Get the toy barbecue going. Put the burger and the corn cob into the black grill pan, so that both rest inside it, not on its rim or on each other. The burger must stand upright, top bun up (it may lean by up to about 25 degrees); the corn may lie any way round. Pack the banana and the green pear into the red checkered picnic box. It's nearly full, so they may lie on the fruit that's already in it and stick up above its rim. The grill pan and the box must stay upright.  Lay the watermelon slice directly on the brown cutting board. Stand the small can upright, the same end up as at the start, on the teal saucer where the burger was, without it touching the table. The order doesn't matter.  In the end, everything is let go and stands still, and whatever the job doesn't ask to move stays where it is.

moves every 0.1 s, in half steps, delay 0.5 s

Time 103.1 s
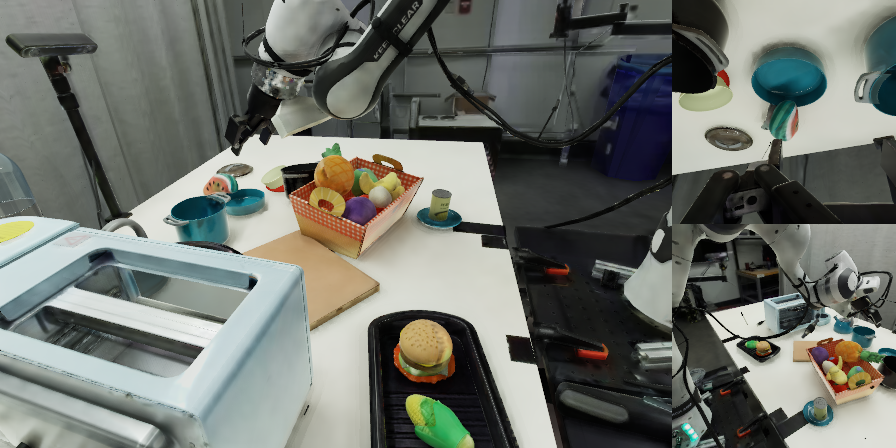C530 R450561442454580540438503422073e576463379

R449550564500494500500
R449550564
R452548559
R454544555
R458542551
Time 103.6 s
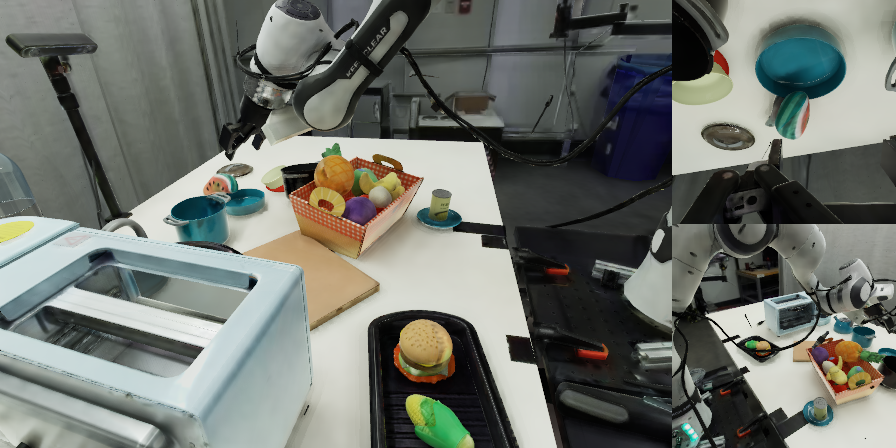C530 R443568453453579539438502422073e569473386

R463538545
R471532533
R473530527
R476528524
R479526524
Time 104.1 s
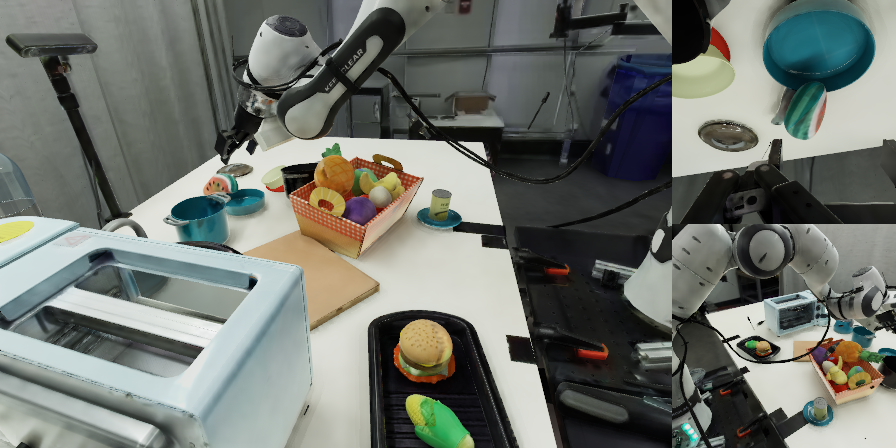C530 R437573463453579539438502421073e565483393

R482528524
R482528524
R482528524
R484526521
R487524515
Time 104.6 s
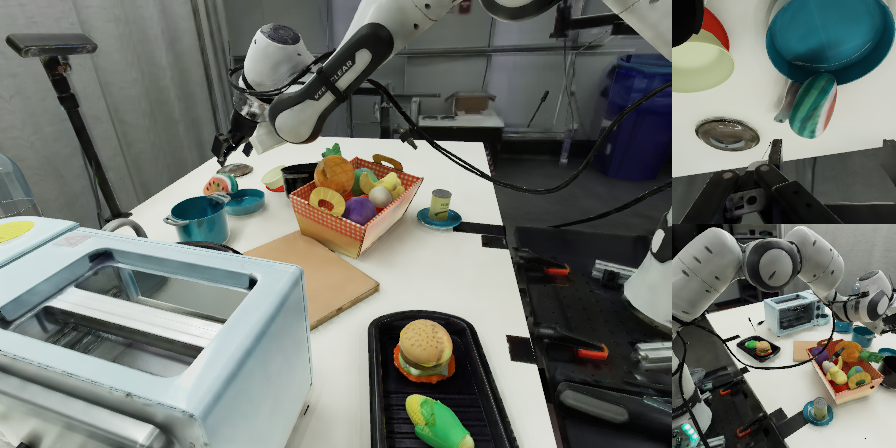C530 R433576468453579540438503421073e562490396

R491522510
R493520507
R495520506
R495520506
R495518506
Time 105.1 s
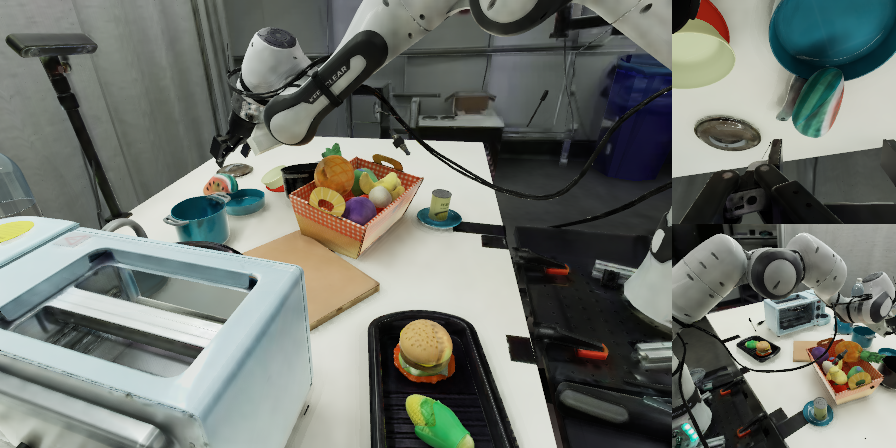C530 R431577471453579540438503421073e561494398

R496512504
R497506503
hold
hold
hold
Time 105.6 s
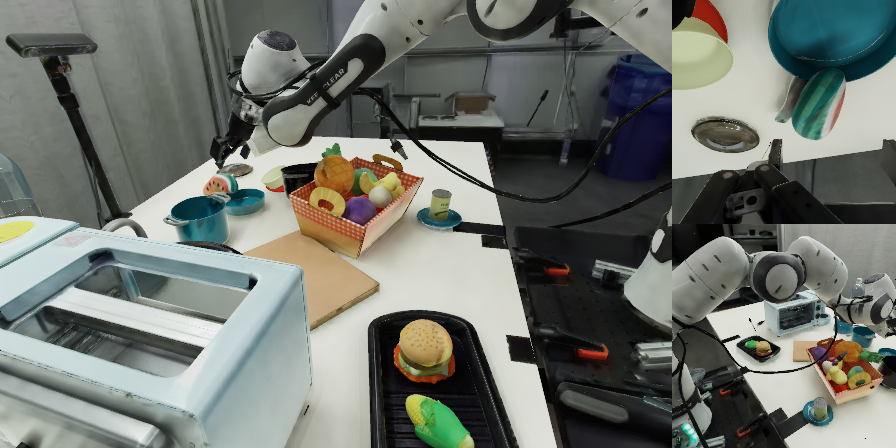C530 R431579471453579539439502421073e561496398

hold
hold
hold
R492514506504494498500
R482528511508488500500
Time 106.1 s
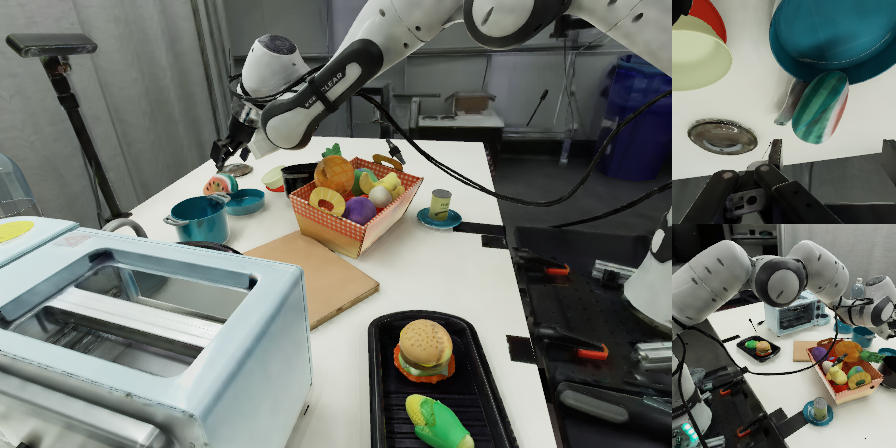C530 R430580472452579538440502420073e561499399

R473546519510486498500
R466558523510488501500
R463558526509490502500
R470542522506494502500
R473532519504496504500
R477524517
R478520515
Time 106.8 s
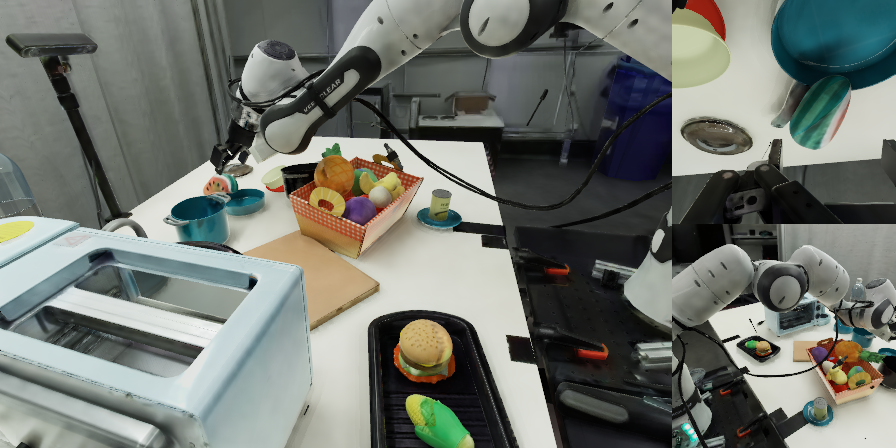C530 R429584473452579538444505417073e560502400

R481518512
R484514509
R485514508
R486514506
R486514506
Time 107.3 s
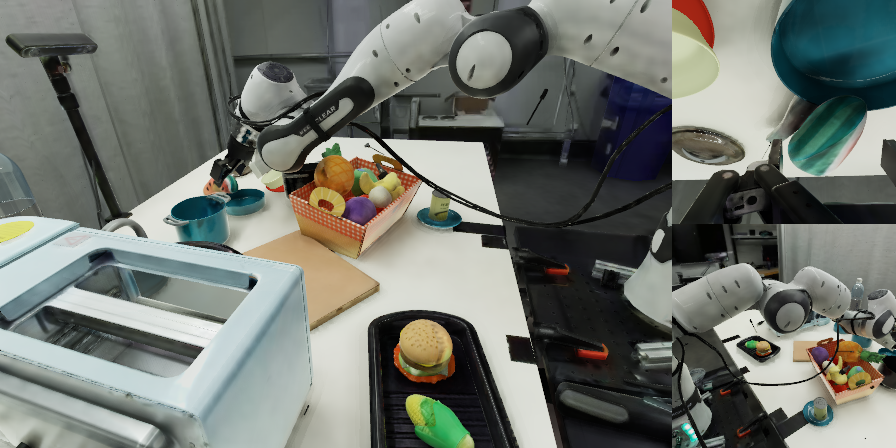C530 R425592476450578538447507416073e558515402

R486516506
R488512505e504576493
R489506503e504562493
R492502503
R496498507
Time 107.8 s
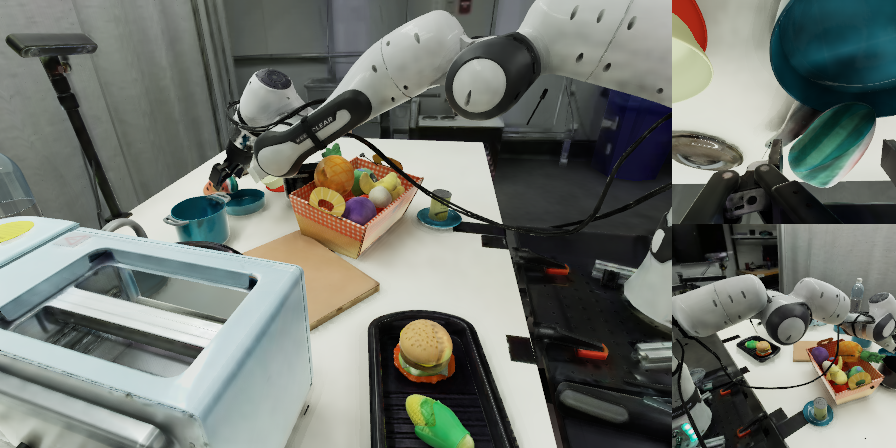C530 R424595477450578538447507416073e558523402

R498498506
R497498503
hold
hold
hold
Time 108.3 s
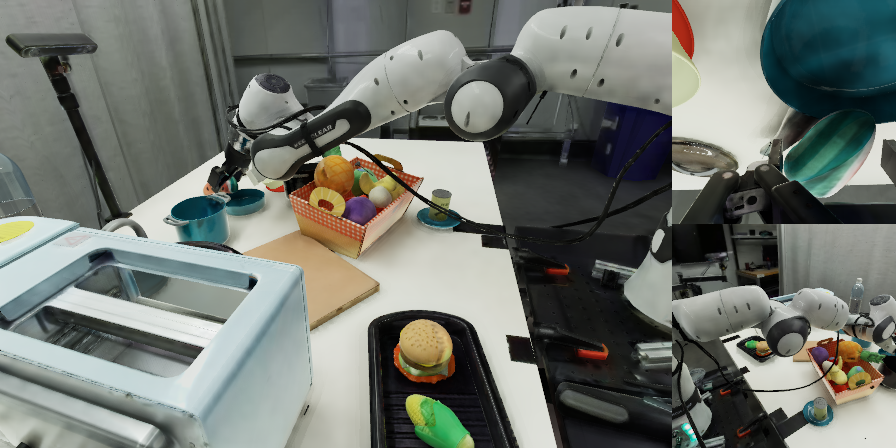C530 R422597477449578537447505415073e559531402

hold
hold
hold
hold
R499500499500502500460
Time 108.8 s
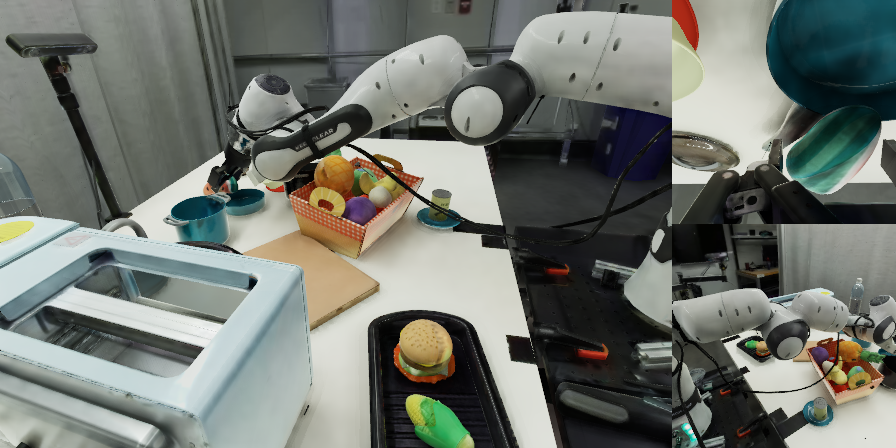C530 R422597478449577538448508415073e559533401

R499500499500502500460
R499500499501500499460
R500500500501500499460
R500502500500500500460e500500500
R500502500500500500460
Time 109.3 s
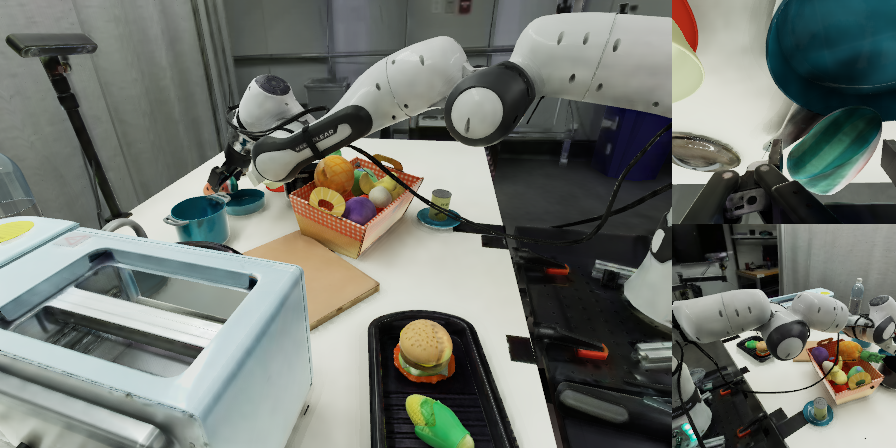C530 R422597478449577539447507415072e559534401

R500502500500500500460
R500502500500498500460
hold
hold
hold
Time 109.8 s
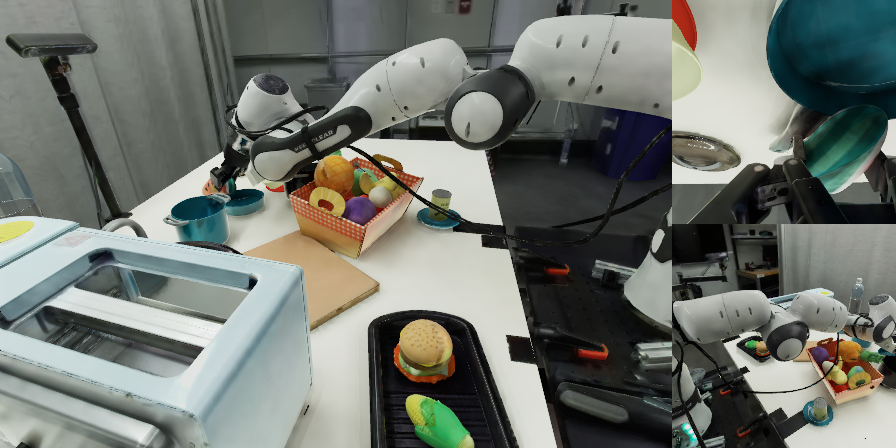C530 R422596478450577539447508416044e559535401

hold
hold
hold
hold
hold
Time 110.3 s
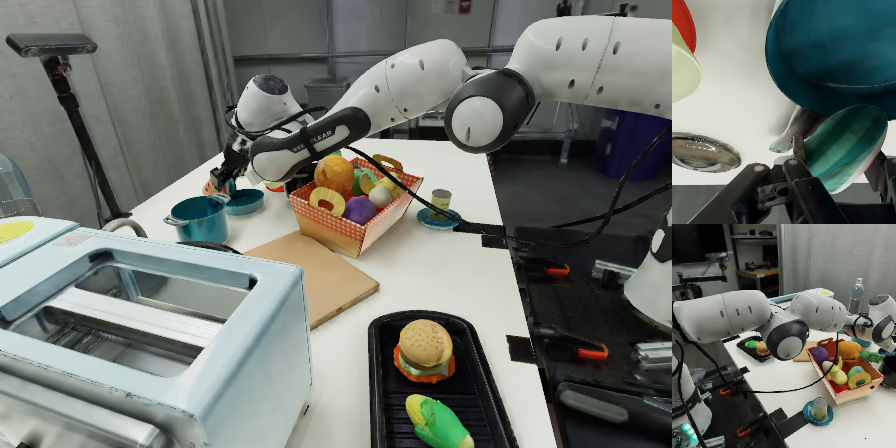C530 R422596478450577539446508416044e559535401

R503480497
R508458494
R518438486
R527420481498504496490
R544406459497508495490
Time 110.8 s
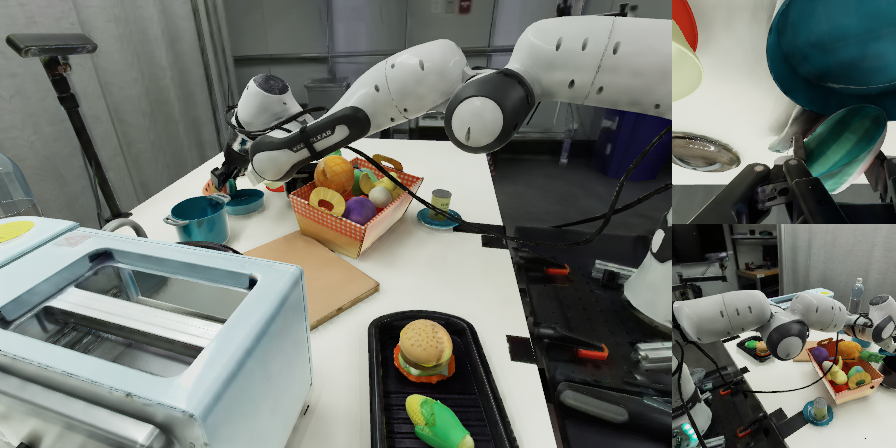C530 R422597478450577539447508416043e559534401

R557402439495510493490
R574402408495514493490
R591408386495516490490
R592450405494514489490
R605486406491514486490
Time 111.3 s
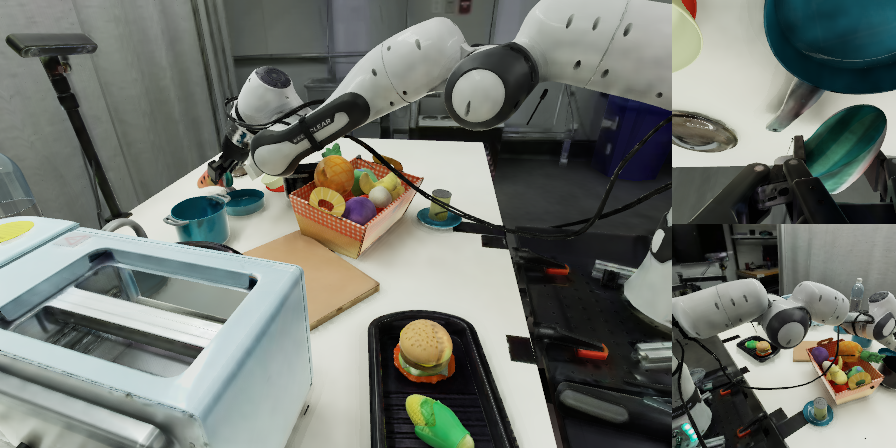C530 R420589477446574539448508415043e558523401

R604496413492512491490
R594480409497512495490
R576474423496510496490
R573470415497510497490
R574472411497508497490
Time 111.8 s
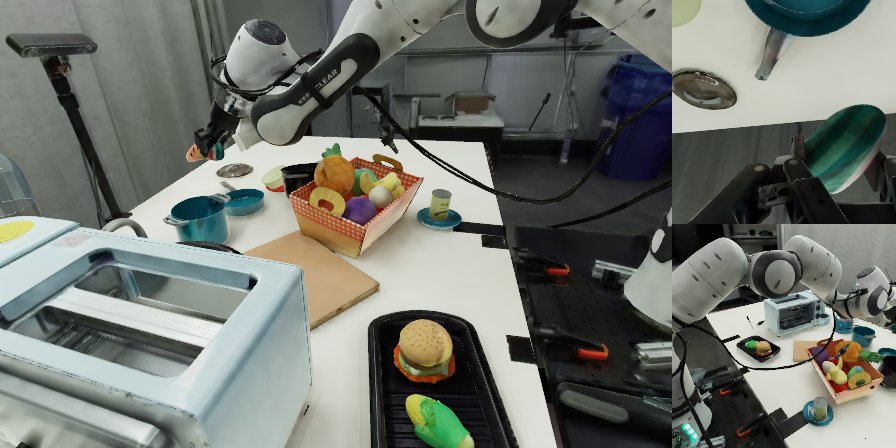C530 R423569465447573543444508418043e559495393

R576476402499510499490
R567482418496508499490
R569488414496508499490
R570490412497508500490
R574494405497508500490
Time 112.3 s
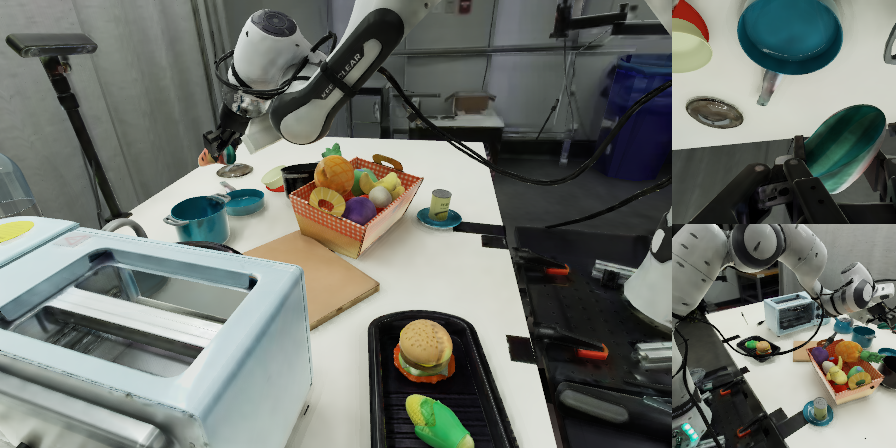C530 R433567453451575545440509421043e562480382

R563496417497506500490
R564498413497506500490
R567500412497506500490
R571502405496508502490
R562504421496506502490
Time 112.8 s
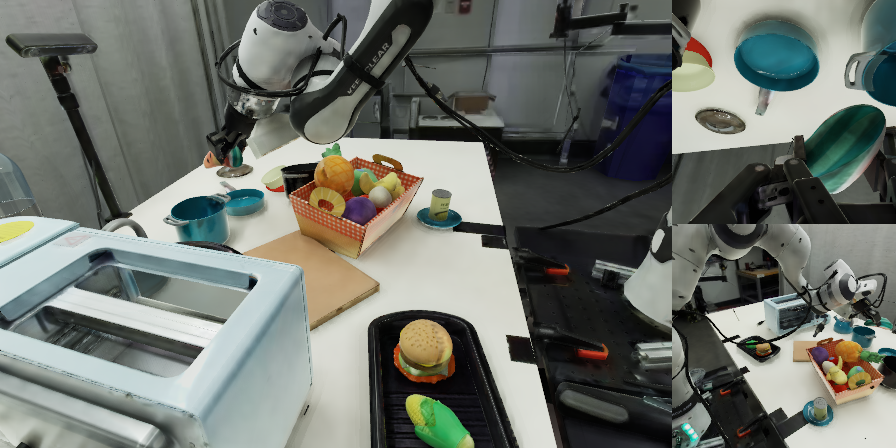C530 R440565440453574548436509424043e566471371

R563504417496506502490
R564504415496506502490
R570504407497508500490
R562504421496506499490
R565506421496508499490
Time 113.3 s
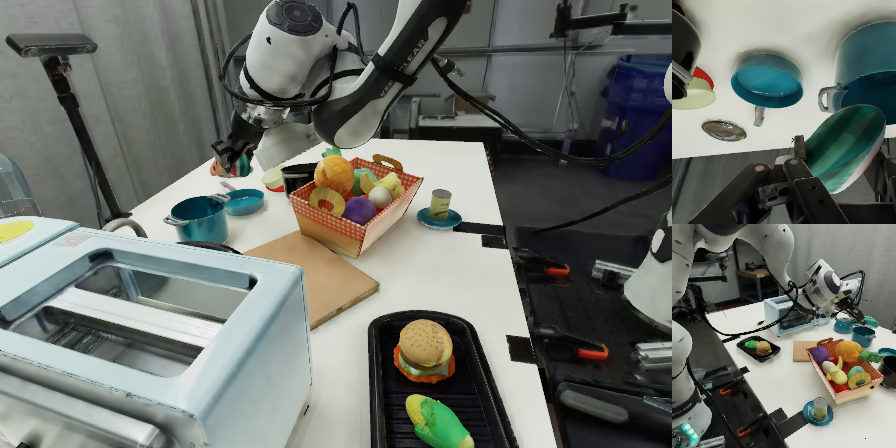C530 R447564426455574551433510426043e570466360

R568508421496508499490
R574508413499508499490
R567508428499508499490e549468472
R568512427499508499490
R571518426499508499490
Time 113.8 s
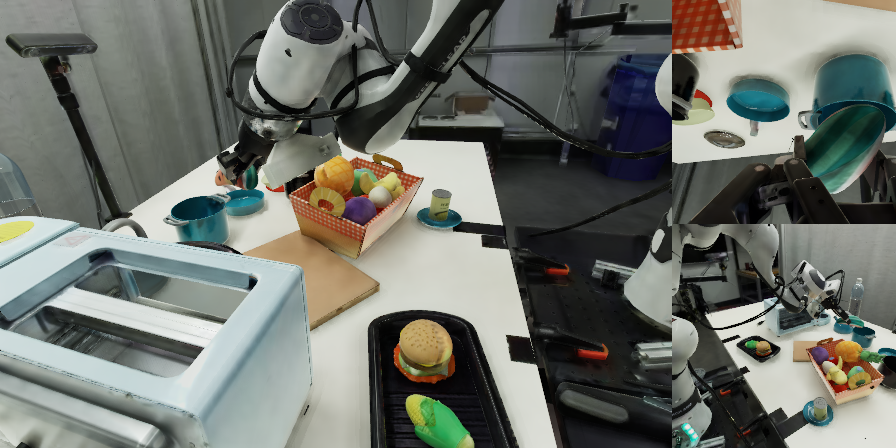C530 R453565413455573552431509428043e575462351

R576526420499510499490
R567522437499508499490
R568536445499506499490
R571550453
R577564456499506499490
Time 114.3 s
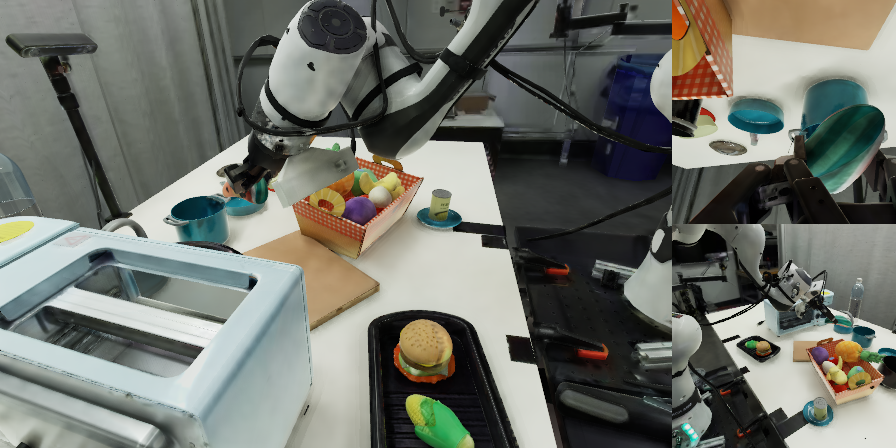C530 R460566400456572553429508430043e581459344

R573578463
R562582472
R549578484
R535570491
R525562496
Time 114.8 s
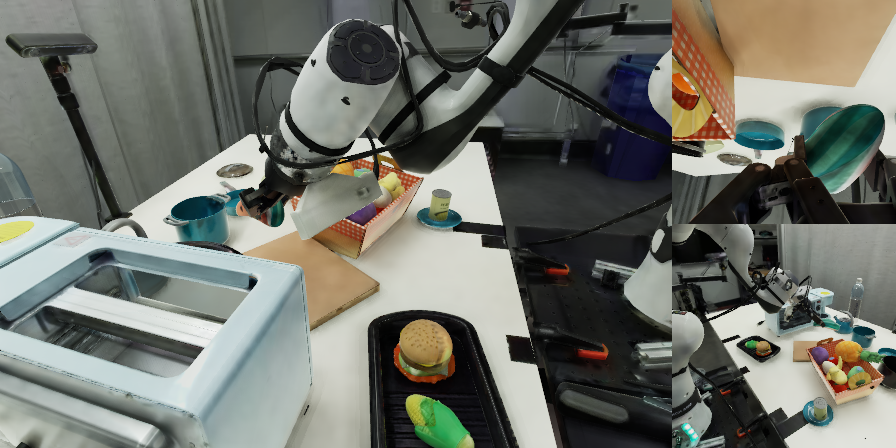C530 R468571389458572555426508433043e585458338

R520552496
R517538496
R514532494
R511528494
R509528492
